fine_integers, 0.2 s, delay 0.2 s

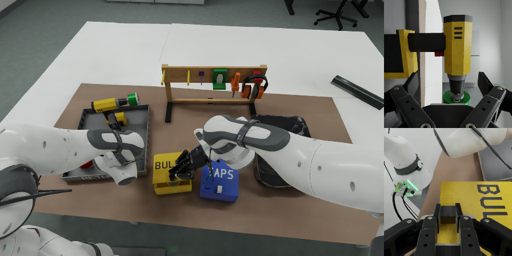R 305 118 150, -34 76 -55, 93 21 -29, 23. L 559 438 141, 89 46 -5, 6 1 100, 88. Camera 17 7 866, 58 7 -81, 10 -100 -1
30515,11782,15045,-14905,-16005,-4591,2292,55935,43762,14084,9896,15960,15312,8760

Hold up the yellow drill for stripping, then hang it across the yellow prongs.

28540,10713,11801,-14236,-17691,-6876,0,57364,42922,16019,9606,15280,15323,8760
